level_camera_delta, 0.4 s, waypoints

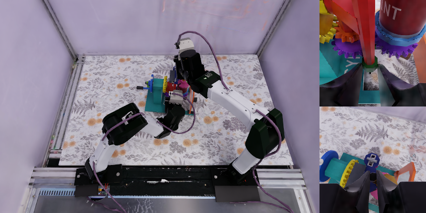R 79 690 612, -22 42 88, 97 -3 26, 12. L 59 894 568, 9 18 98, 100 3 -9, 23. Camera 965, -1 86 51, 100 1 0

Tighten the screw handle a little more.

R505493505503503500498 L500500500500500500478
